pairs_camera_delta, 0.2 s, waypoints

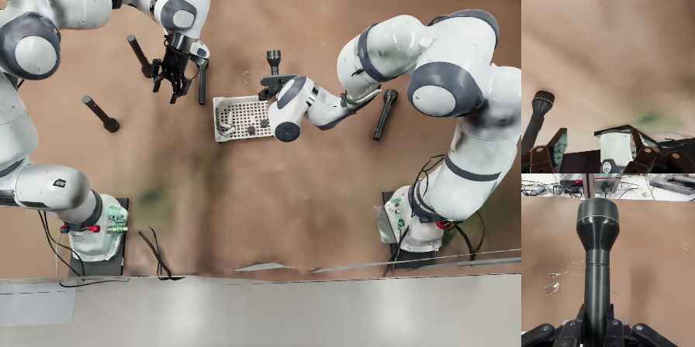R 55 -310 1178, -5 -57 82, 100 -8 0, 22. L -323 -260 1101, -43 75 50, 82 56 -15, 69. Camera 1112, -1 -31 -95

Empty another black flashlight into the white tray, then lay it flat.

R: position x=+40 y=-28 z=-23 rotation rx=-8.6 ry=+0.0 rz=+0.6 grip=-22 | L: position x=-100 y=-6 z=-18 rotation rx=-13.2 ry=-3.9 rz=+15.5 grip=-1
